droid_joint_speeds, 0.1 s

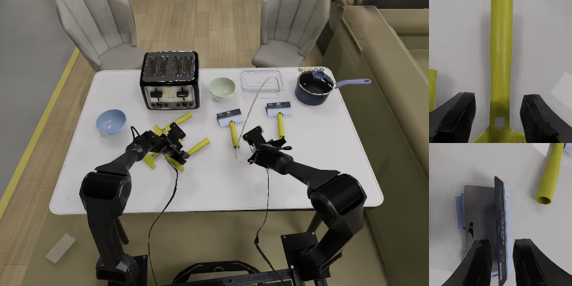R joints 24 101 -58 -53 38 41, 394 -213 88, 56 -27 -79, 29 -83 48, 16. L joints -15 114 -73 -43 36 76, 426 121 53, 30 -46 -84, -83 -55 0, 34. Camera -86 27 906, 54 -4 -84, -6 -100 0

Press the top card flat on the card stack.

[-0.29, 0.03, -0.41, 1.04, 0.17, -1.00, 1.00, -0.02, -0.06, -0.08, 0.11, 0.08, -0.16, 0.58]
